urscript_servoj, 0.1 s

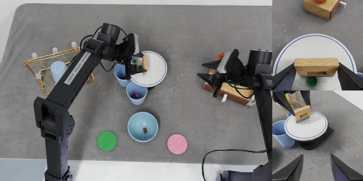R joints -5 86 73 -40 -53 -47, 375 -202 229, 42 76 -50, 87 -49 -1, 39. L joints -21 122 111 -50 43 51, 429 6 174, 8 -76 -64, -99 -11 1, 58. Camera -2 2 976, 37 3 -93, 2 -100 -2
servoj([-0.0890, 1.5077, 1.2788, -0.6929, -0.9251, -0.8278]) # right
rq_move(146) # right
servoj([-0.3638, 2.1208, 1.9375, -0.8689, 0.7447, 0.8859]) # left
rq_move(94) # left

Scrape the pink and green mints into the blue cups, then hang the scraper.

rq_move(143) # right
servoj([-0.3007, 2.0677, 1.8720, -0.9209, 0.7734, 0.9774]) # left
rq_move(209) # left
